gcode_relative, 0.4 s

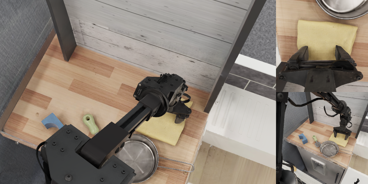R 351 -62 21, 3 0 -100, -12 99 0, 51. Camera 81 -119 766, 36 16 -92, 39 -92 0

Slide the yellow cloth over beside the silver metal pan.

G91 G1 X-3.5 Y-3.7 Z38.9 A0.0 B0.3 C-0.1 S51.4
